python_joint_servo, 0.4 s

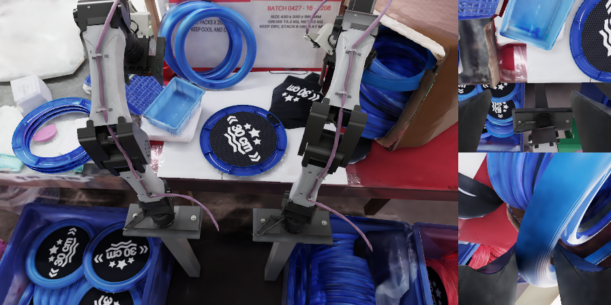R joints -17 90 100 -66 8 -66, 337 -352 284, 48 -30 -83, 58 -60 55, 36. L joints 10 85 110 -88 6 10, 268 226 315, 46 -3 -89, -3 -100 2, 87. Camera -308 -41 867, 54 5 -84, 5 -100 -3
right.servo_j([-0.295, 1.573, 1.740, -1.158, 0.143, -1.156])
right.gripper.move(0.036)
left.servo_j([0.178, 1.482, 1.924, -1.545, 0.105, 0.174])
left.gripper.move(0.087)

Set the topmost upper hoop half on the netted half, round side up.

right.servo_j([-0.149, 1.365, 1.548, -1.167, 0.252, -1.053])
right.gripper.move(0.000)
